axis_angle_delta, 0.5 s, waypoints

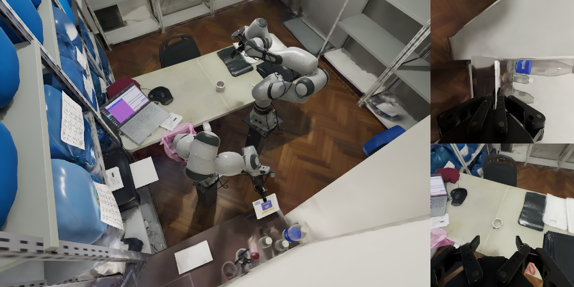R 344 -373 389, 47 1 -88, 2 -100 -1, 89. L -471 192 102, -77 29 -57, -54 19 82, 7. Camera -511 654 1440, 35 -34 -87, -69 -72 0

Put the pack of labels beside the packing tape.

left position: 13.8 -10.1 4.3; rotation: 0.63 -0.64 0.45 12.5; gripper: 0.0
